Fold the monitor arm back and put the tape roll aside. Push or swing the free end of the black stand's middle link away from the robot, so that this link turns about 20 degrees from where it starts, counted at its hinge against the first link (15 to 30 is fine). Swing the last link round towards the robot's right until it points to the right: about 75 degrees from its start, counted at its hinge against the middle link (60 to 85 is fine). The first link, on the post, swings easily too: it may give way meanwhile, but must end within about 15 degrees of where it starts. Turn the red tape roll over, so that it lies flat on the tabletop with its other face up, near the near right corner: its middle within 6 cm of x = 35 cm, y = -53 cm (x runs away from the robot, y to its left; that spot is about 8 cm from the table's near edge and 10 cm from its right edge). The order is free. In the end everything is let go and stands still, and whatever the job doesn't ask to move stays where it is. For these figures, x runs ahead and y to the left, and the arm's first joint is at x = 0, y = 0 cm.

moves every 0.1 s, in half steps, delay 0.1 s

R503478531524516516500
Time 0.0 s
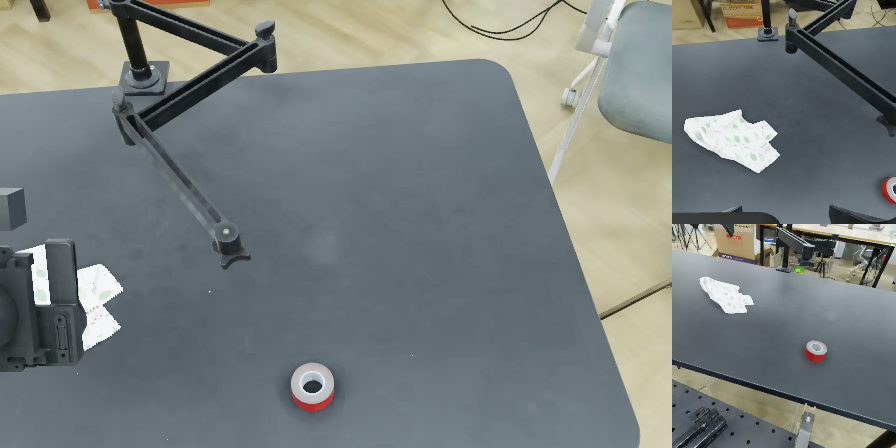C556 R434639321500566575600502499075

R507456560548532531500
R510464575561546547500
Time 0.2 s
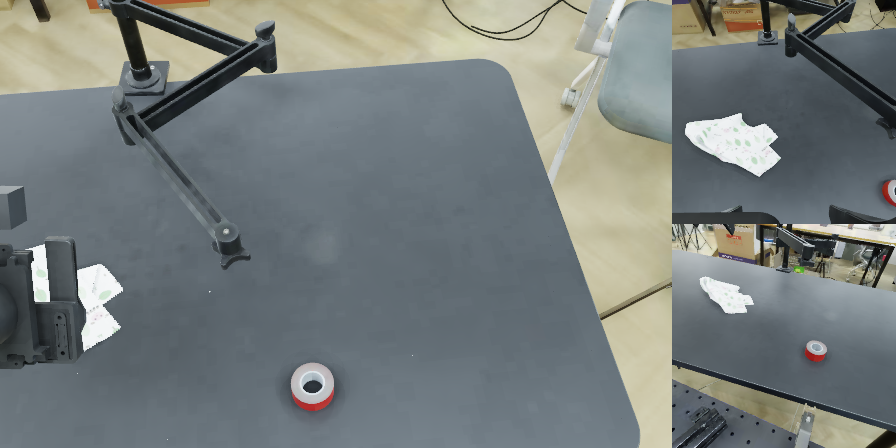C556 R434637323500562578600504497075

R515484572562552556500
R523502569560556560500
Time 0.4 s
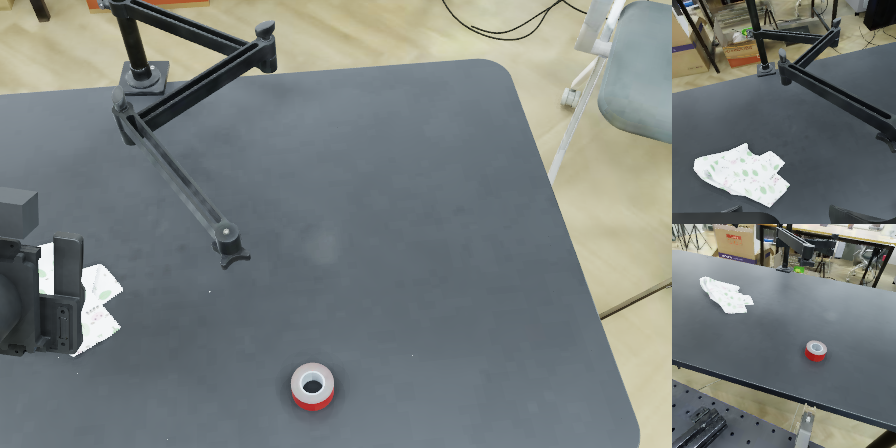C556 R434635328502550587598516489075

R526506566562558563500
R530500561565560564500
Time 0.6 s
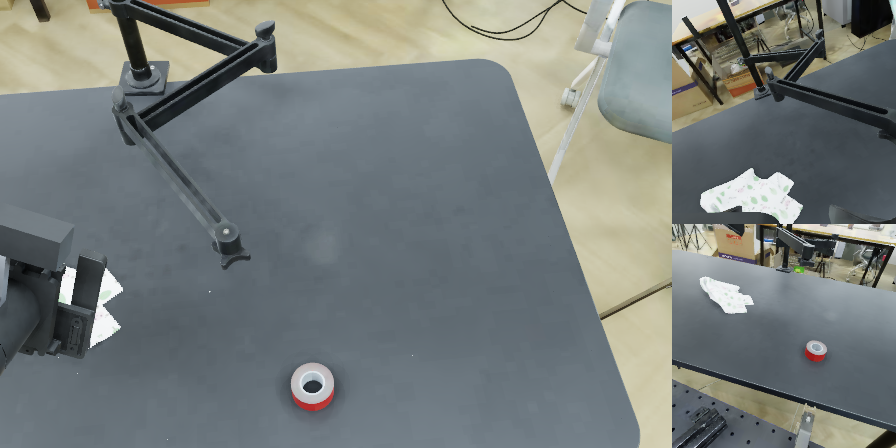C556 R435638332507540591593531479075

R533490558569562565500
R538488556569562565500
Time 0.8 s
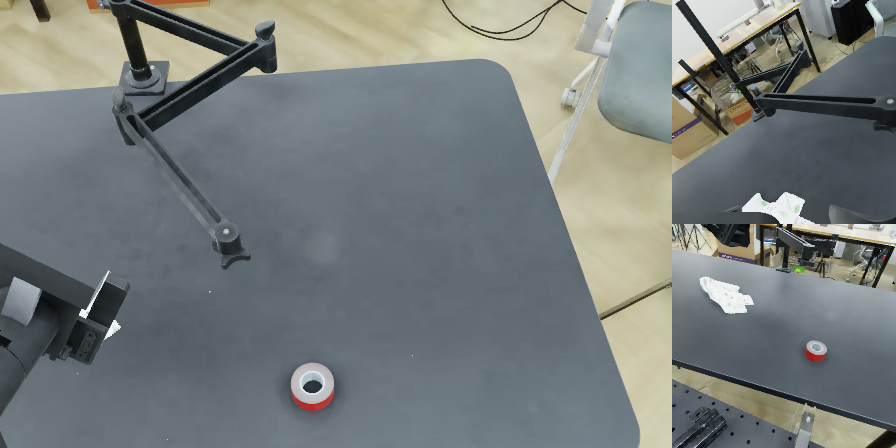C556 R437641336516530594583547471075

R538496551567562565500
R539508543565560566500
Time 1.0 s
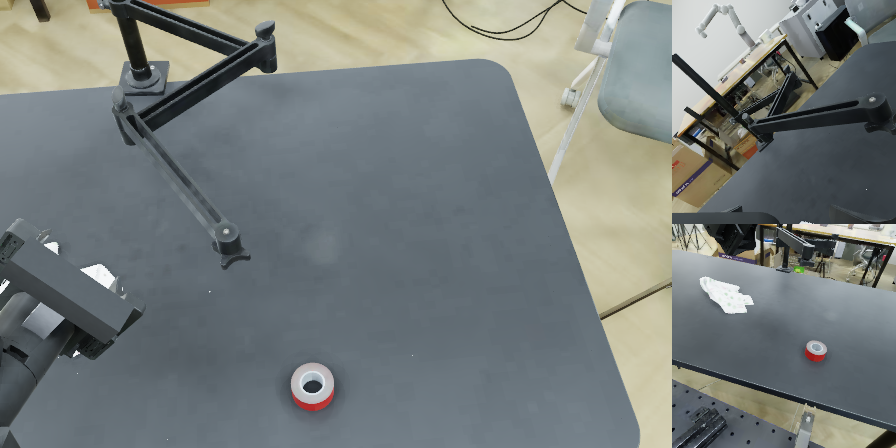C556 R440642340526519595571563468075

R543512534563562565500
R551510528563564563500
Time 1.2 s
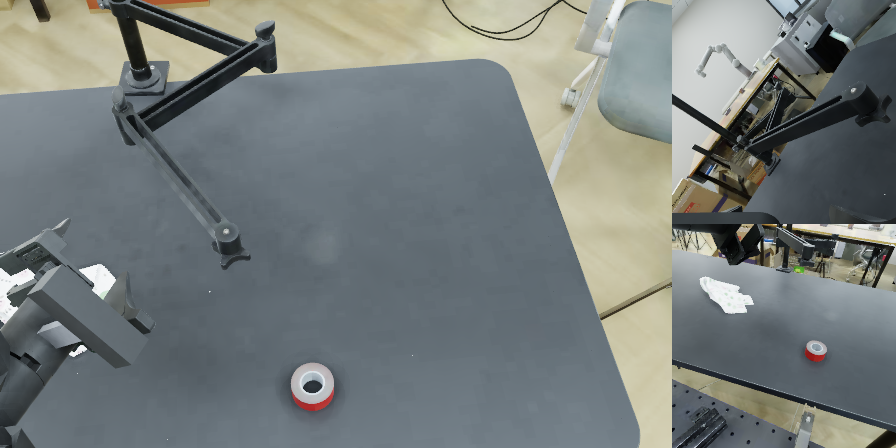C556 R442645344537512592556576467075

R555508524566564562500
R559510521564564561500
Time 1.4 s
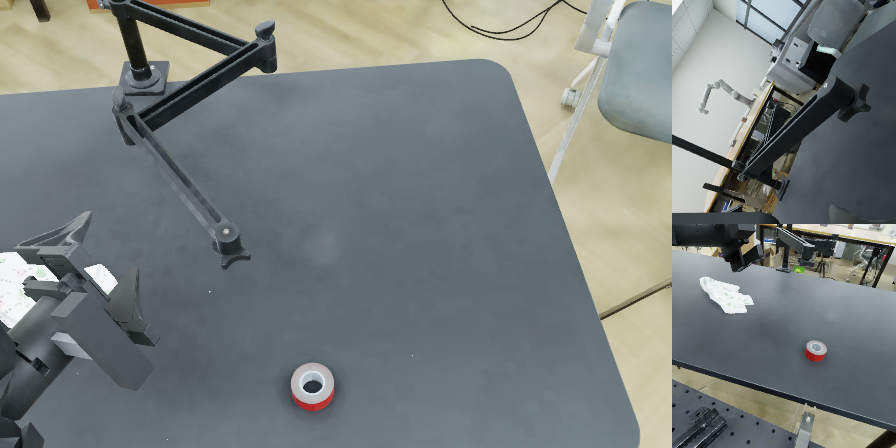C556 R444647347549507587540587471075

R562514518561562558500
R568504531554552549500
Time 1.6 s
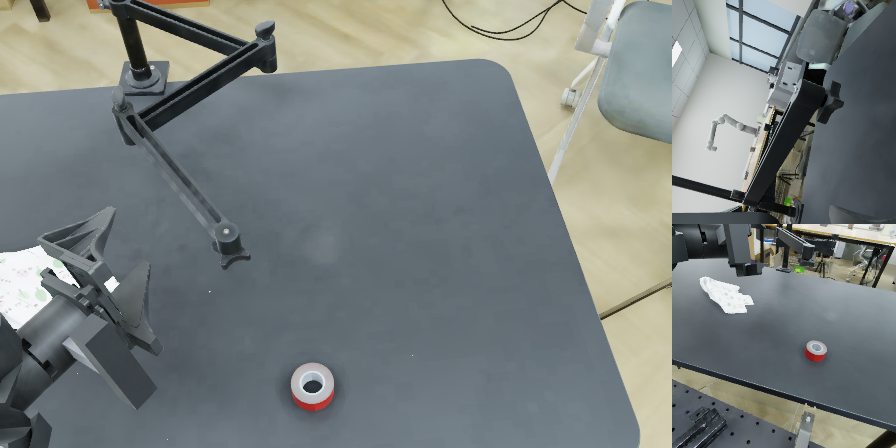C556 R448651350561504579524594477075

R572488547549544540500
R581476557539528528500
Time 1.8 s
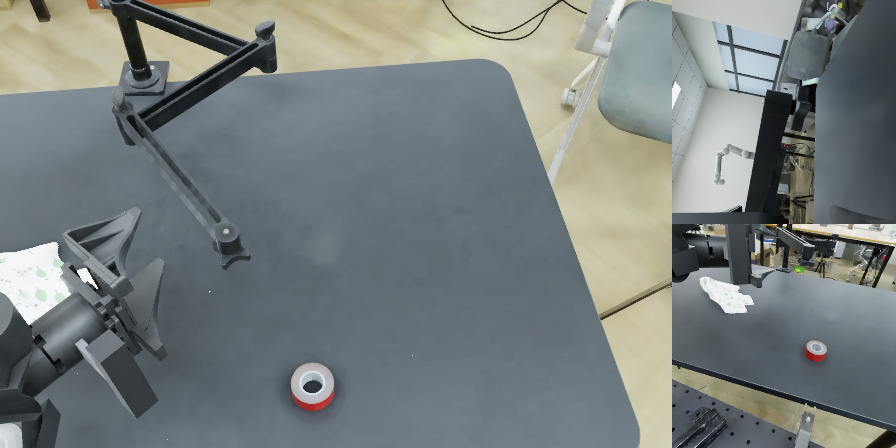C556 R451652353570503572511598485075

R593482560525518518500
R589490554513512510500
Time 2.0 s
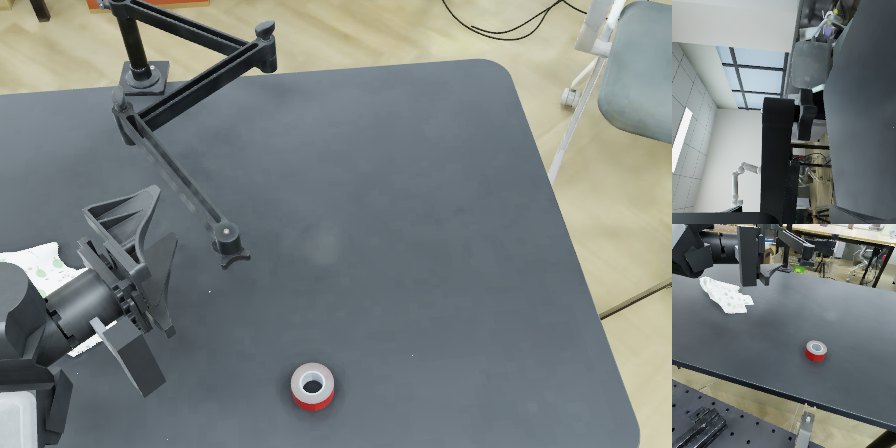C556 R457649359575501566504600495075

R569500555507504505500
R539508548
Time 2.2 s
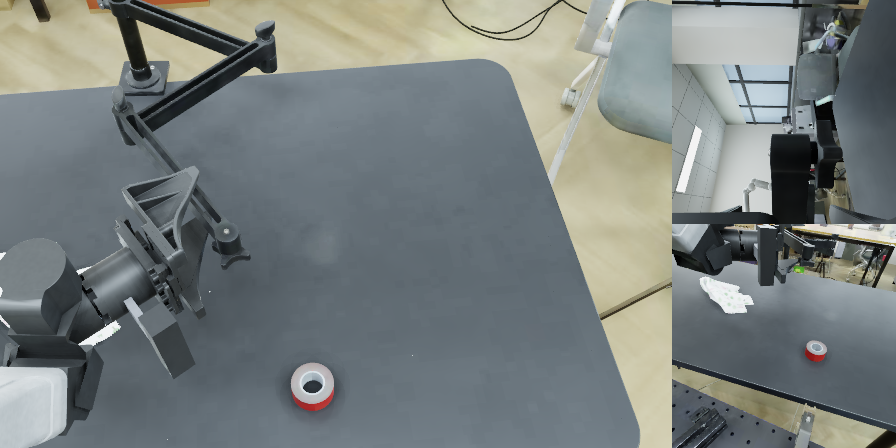C556 R466646363578498562502600501075

R523514539499494502500
R510522525495494502460
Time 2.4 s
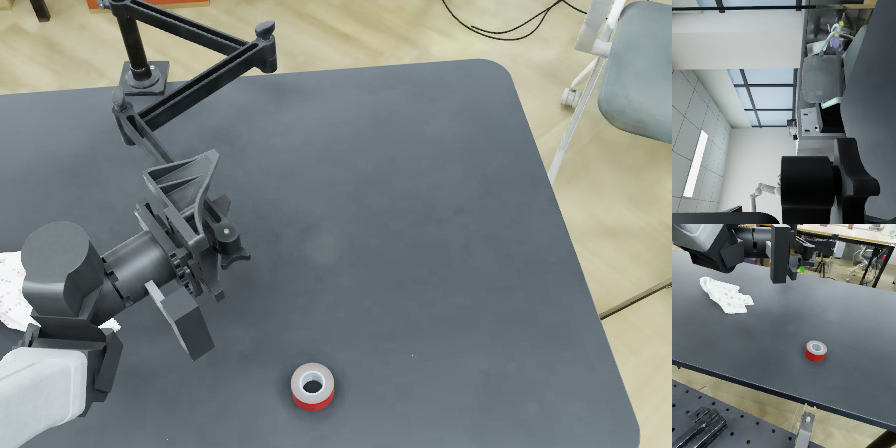C556 R470644366579496562502600504075

R502528516492496503460
R503532508492498503460
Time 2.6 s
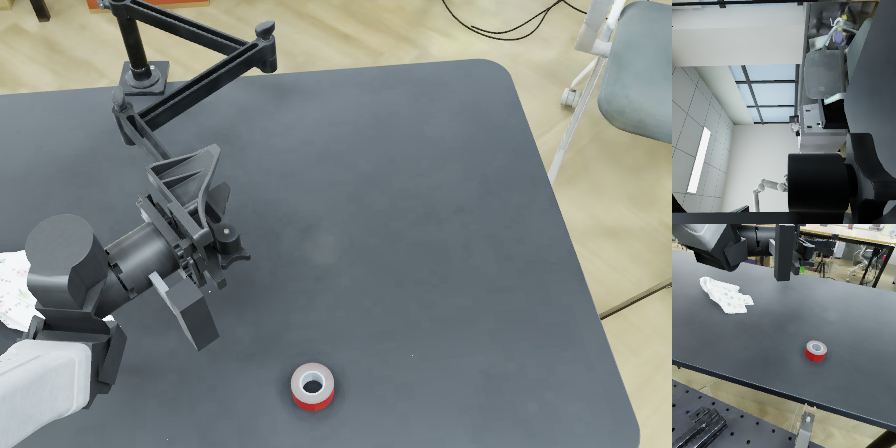C556 R470644368577496563502600504053

R502520505497500503460
R503498503504500501477
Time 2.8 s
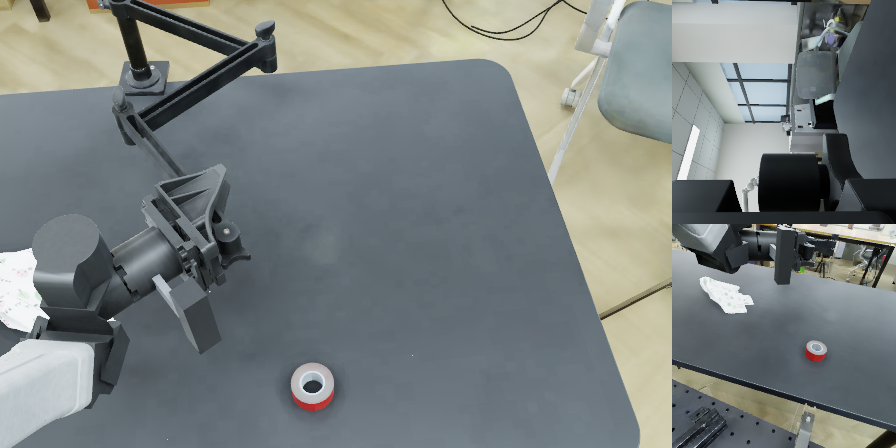C556 R470647368577499563501600500023

R503500503504500501478
R501502503504500501478
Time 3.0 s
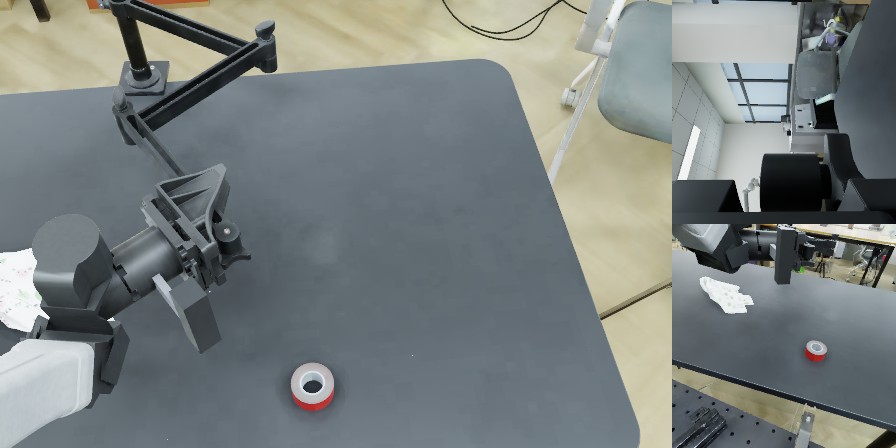C556 R470647368577499563501600500022

R501502503504500501478
hold
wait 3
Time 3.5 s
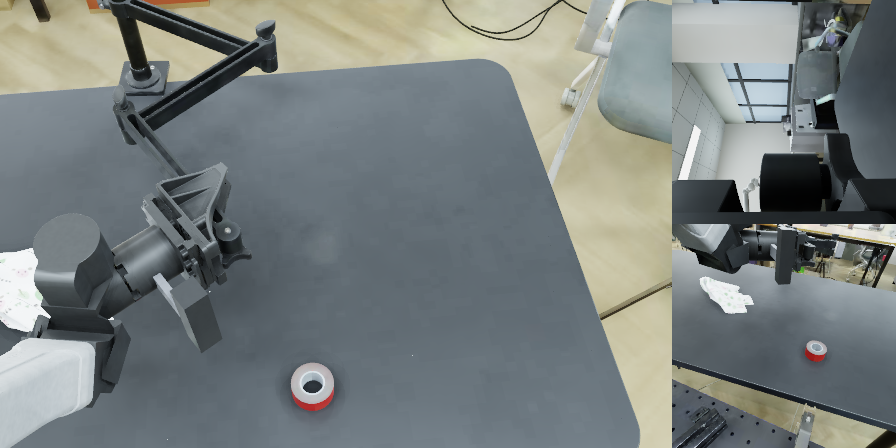C556 R470647369577499563501600500022

R496520526497480503490
R491540550490460503490
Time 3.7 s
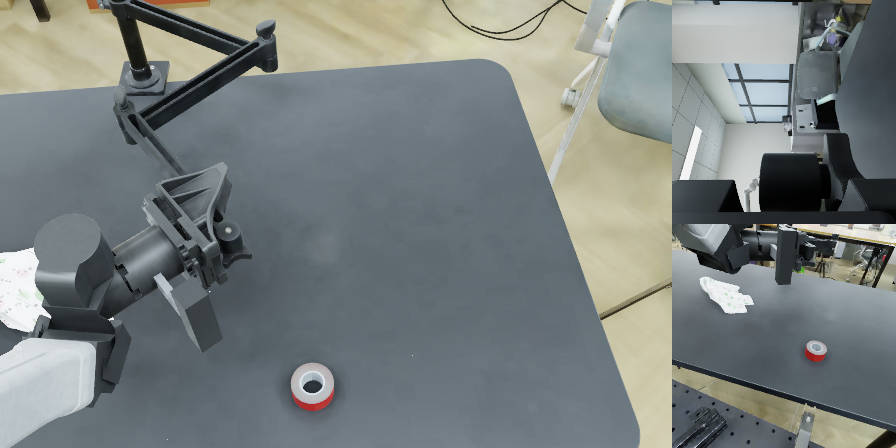C556 R470647369577498563501600501022

R489548579488442504490
R478556596485432505490
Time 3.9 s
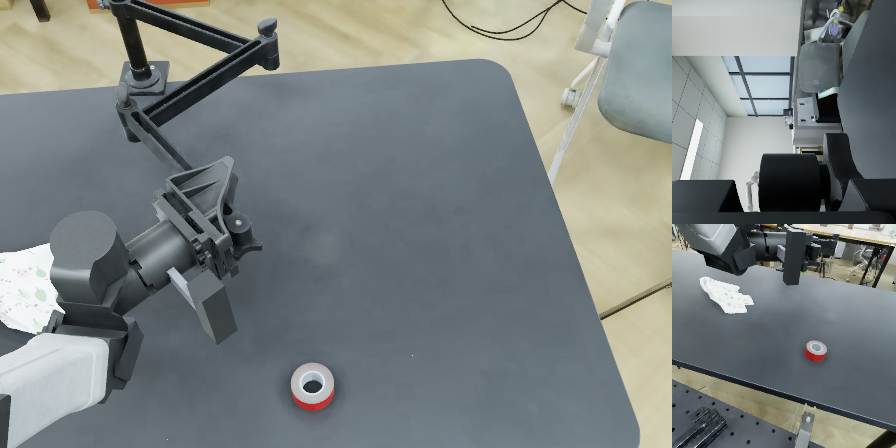C556 R473647372573498568502600502022

R461564607483426506490
R446574610479424509490
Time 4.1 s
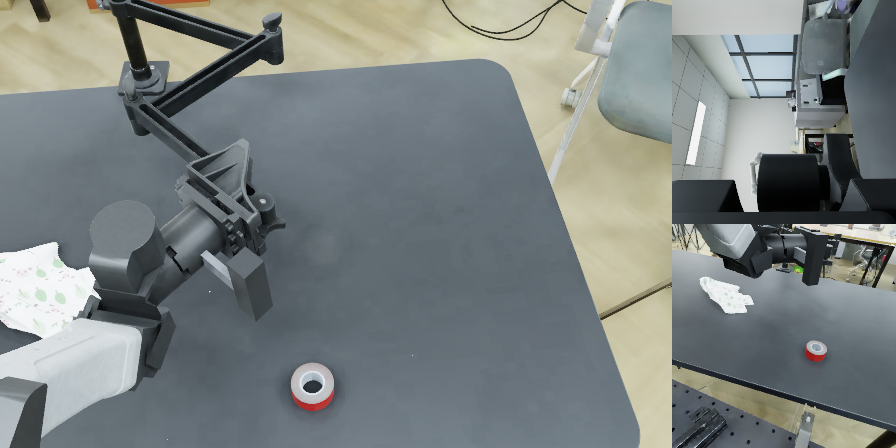C556 R476647379564496577502600503022

R434580609475422510490
R426588608472422511490
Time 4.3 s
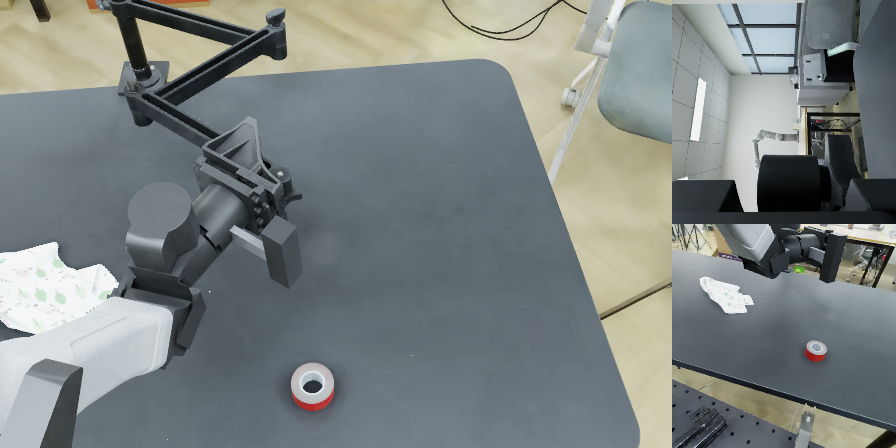C556 R476646388552495585502600504022

R428590603472426511490
R428590597472430513490
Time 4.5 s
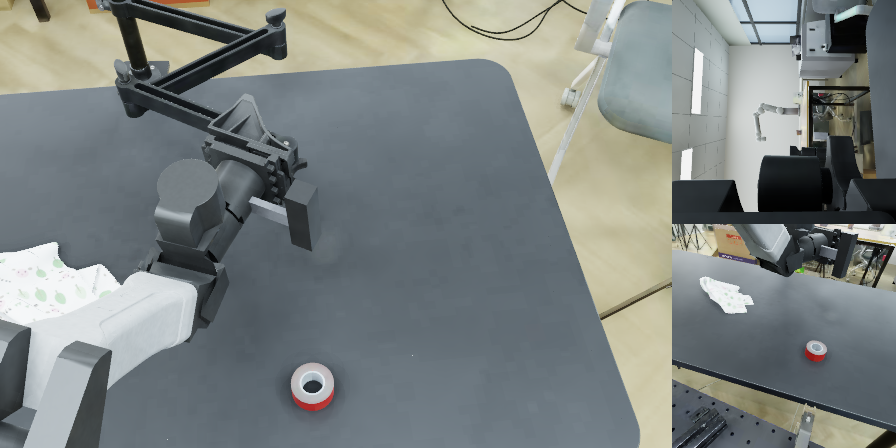C556 R475646397538494592503600505022

R431592585470436512490
R434592575470442512490
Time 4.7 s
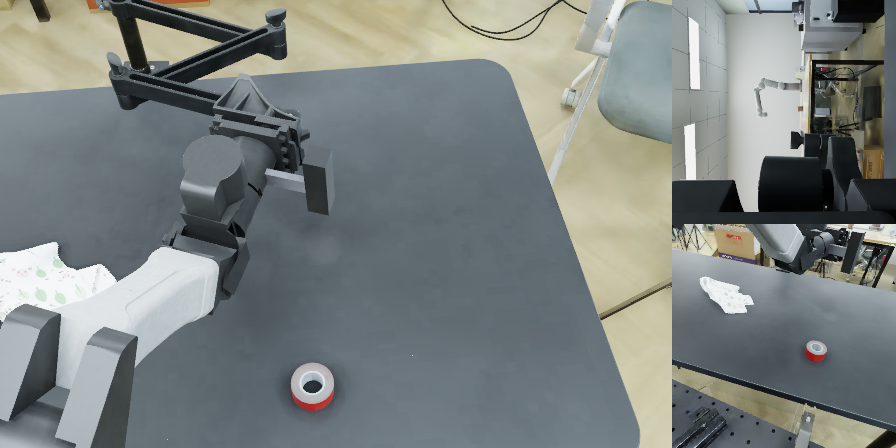C556 R473646406524494597502600506022

R439572564473448509490
R441550557478454507490
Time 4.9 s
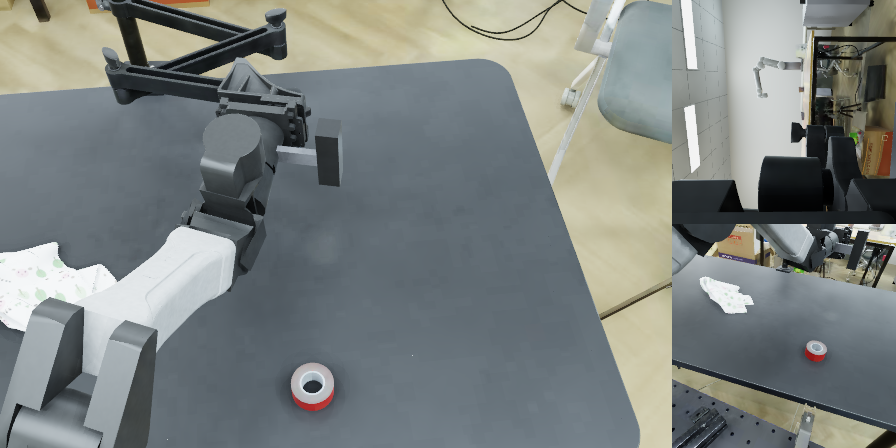C556 R471646412513494599502600506022

R445526541483464504490
R451502528489472502490
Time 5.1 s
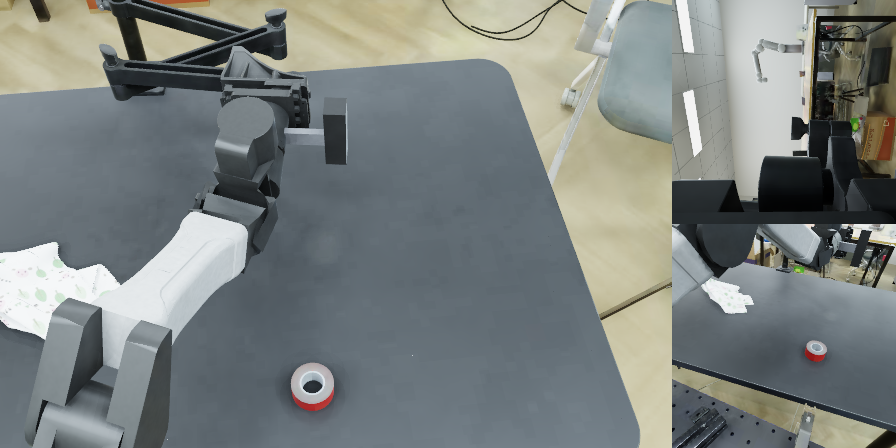C556 R470646417505494600501600506022

R456502513489480502490
R459504506489484502490
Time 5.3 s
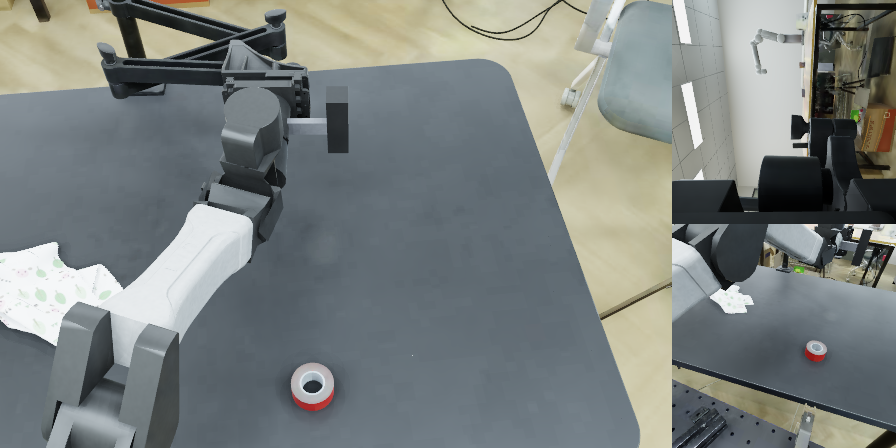C556 R469646419501494600501600506022

R461504500491486501490
R461502500491486501490
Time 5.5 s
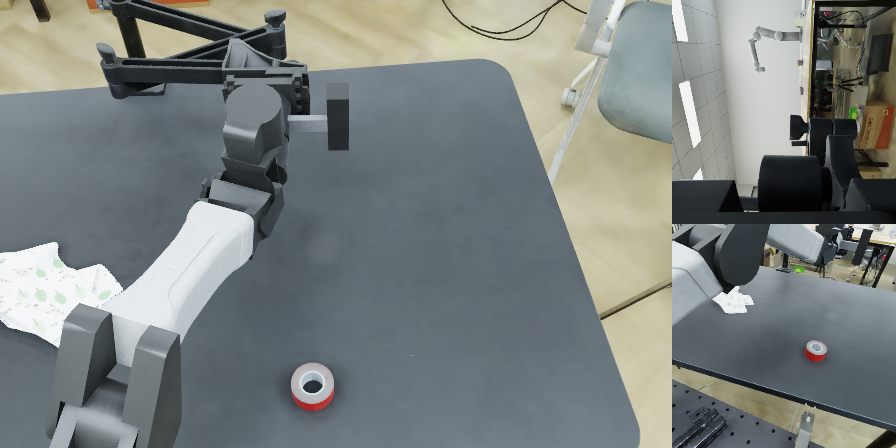C556 R469646420500495600500600505022

R461502500493486502490
R461502500493486502490
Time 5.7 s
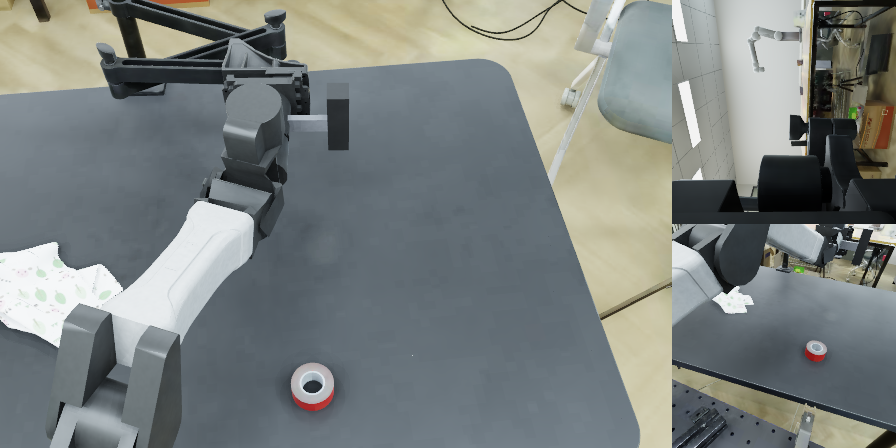C556 R469646420500496600500600504022

R464502499494488500490
R468502498496490500490
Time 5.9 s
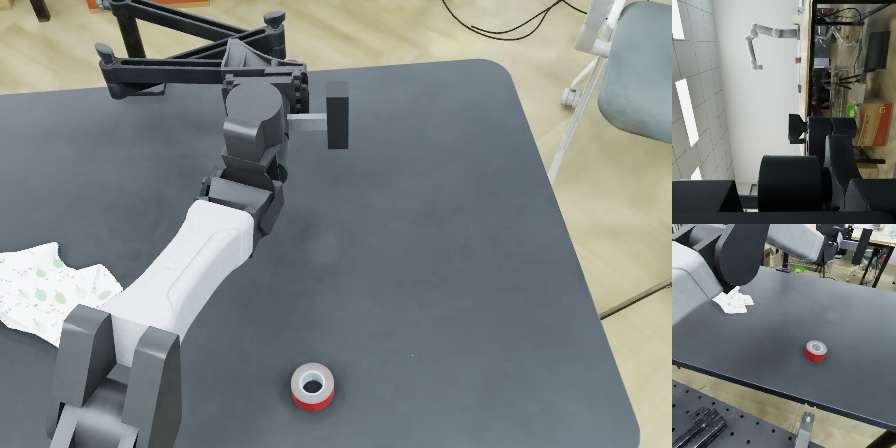C556 R468647420498497600500600503022

R472500500496492500490
R478500500497494501490
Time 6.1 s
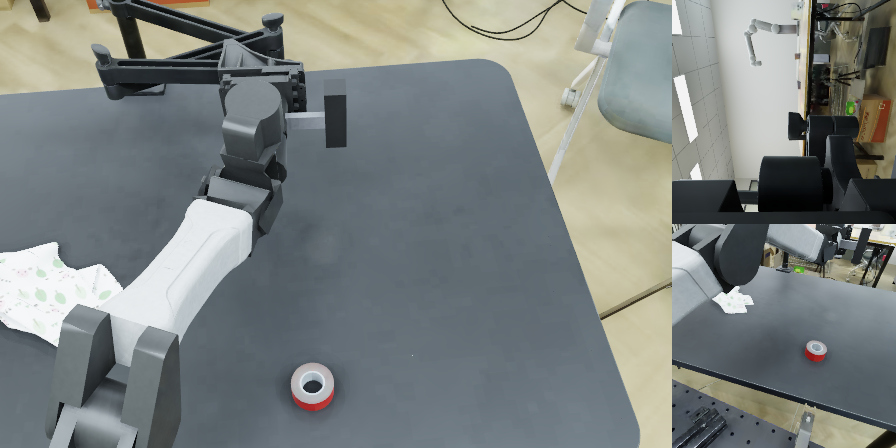C556 R467647420496497600501600503022

R487500499
hold
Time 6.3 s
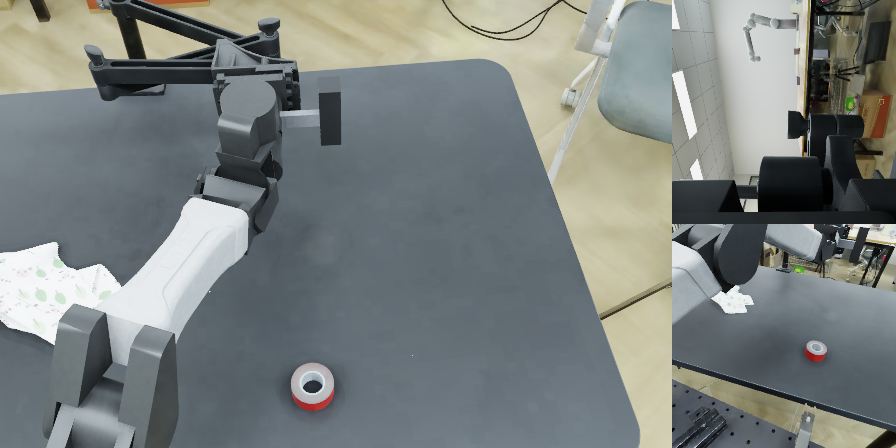C556 R465647420494497600500600503022

R504500500
R509500499
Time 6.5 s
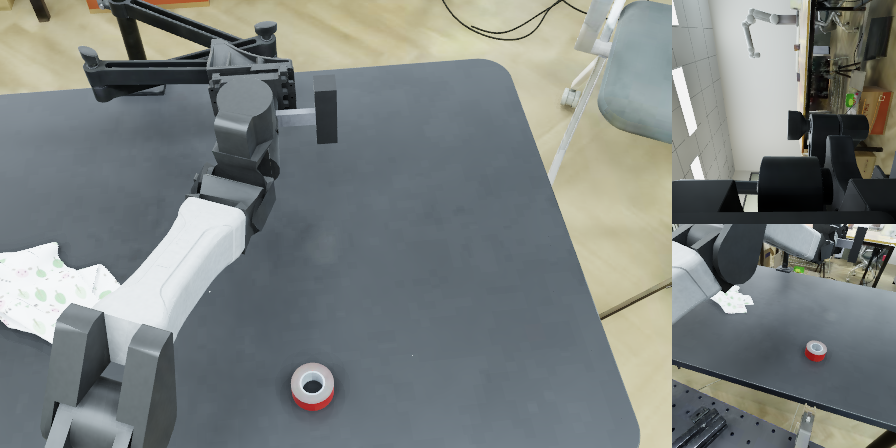C556 R463647420492497600500600503022

R511500500
R509500499
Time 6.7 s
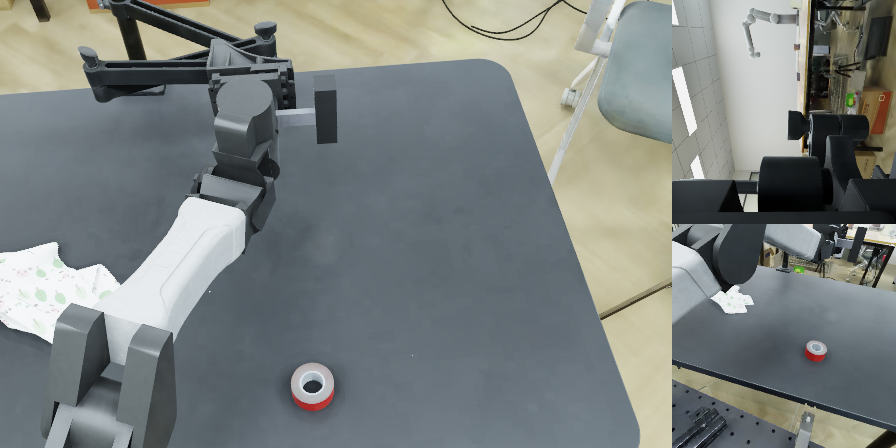C556 R463647420492498600500600502022

R509500499
R509500499
R509500499
R509500499
R509500499
R509500499
R507500498
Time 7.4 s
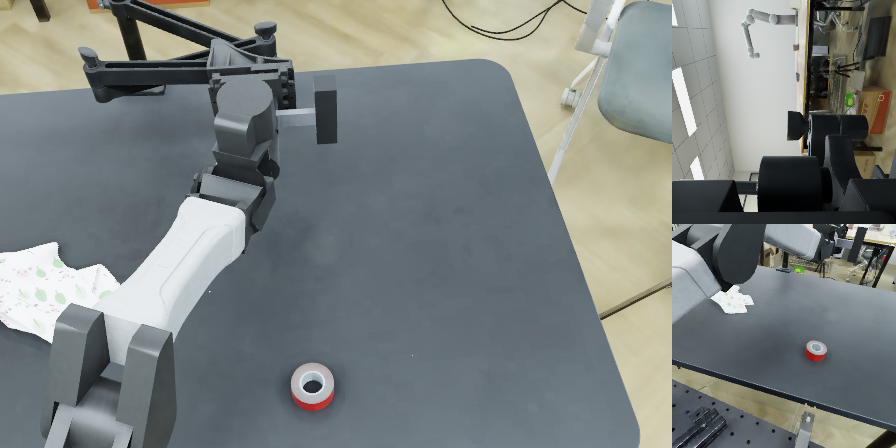C556 R464647420493498600500600502022

R507500498
R507500498
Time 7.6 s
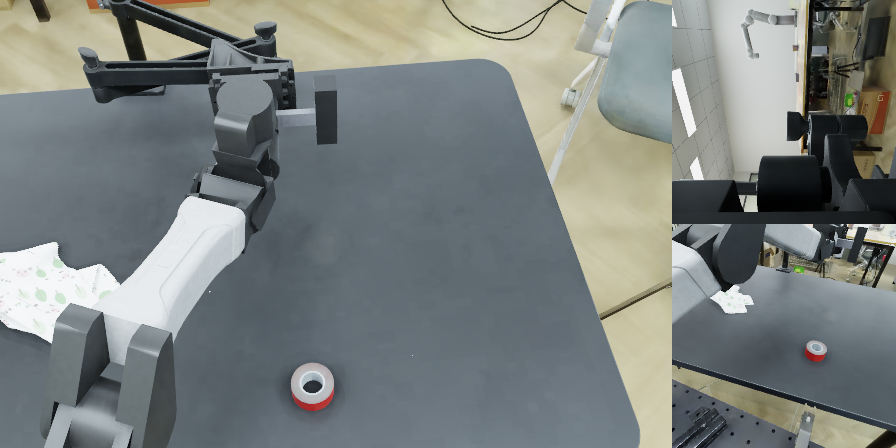C556 R464647420493498600500600502022

R506500500500502500540
R504500500500502500540
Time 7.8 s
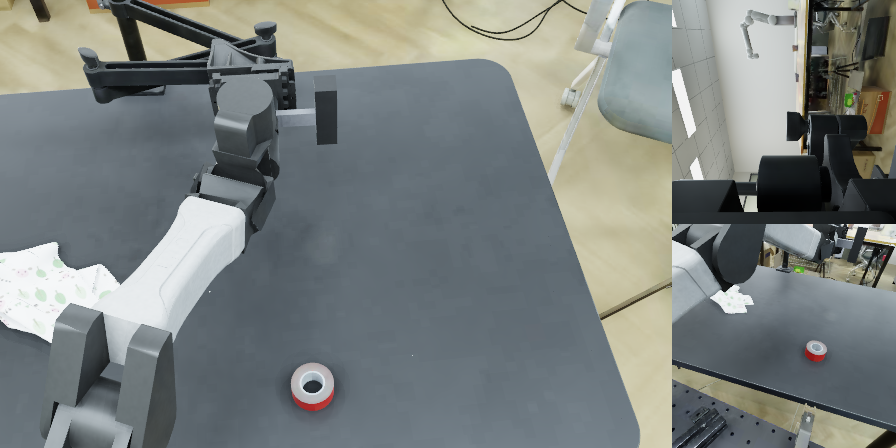C556 R464647420493498600499600502023

R504500500500502500540
R506496500502502494529
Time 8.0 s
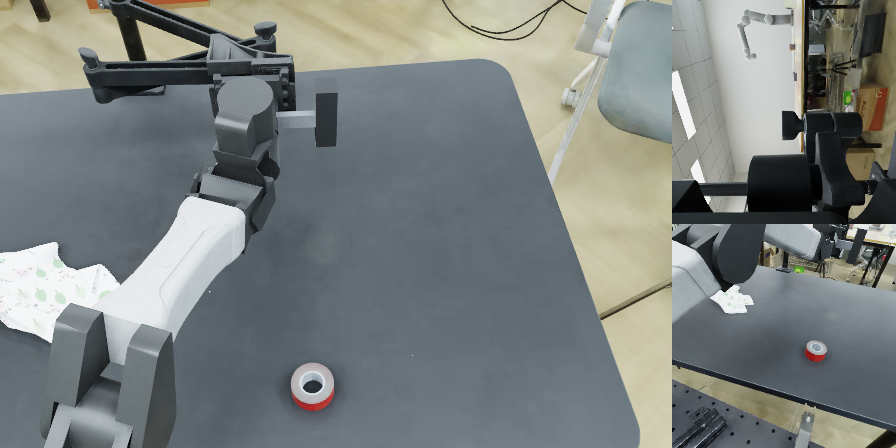C556 R463648420493500600497600500053

R506490500505502493512
R506486500505502491510
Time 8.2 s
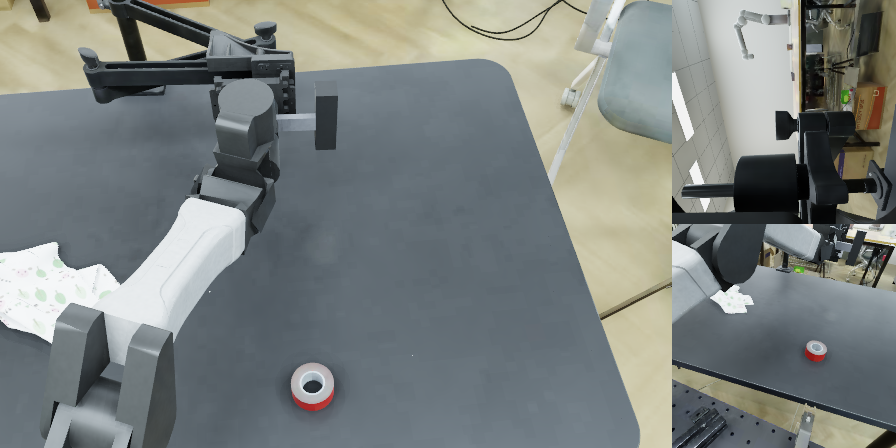C556 R463649420492501600496600499068

R504486500505502493500
R504486501505502493500
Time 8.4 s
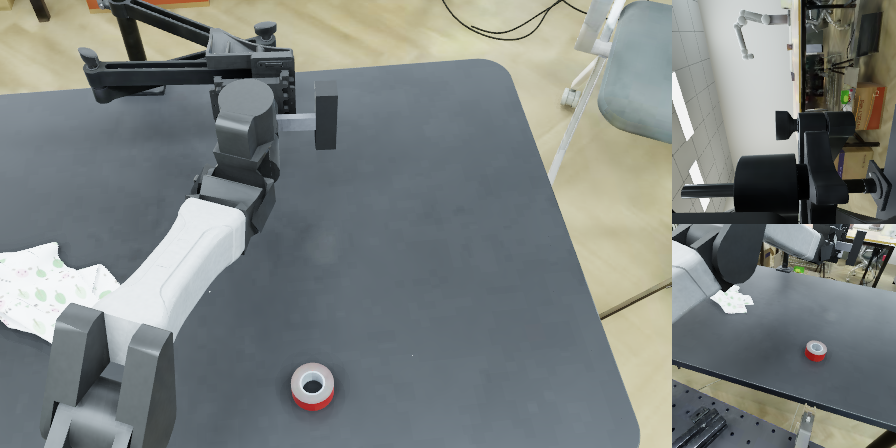C556 R463649420492501600497600499071

R502486501506502496500
R502454488530502495500
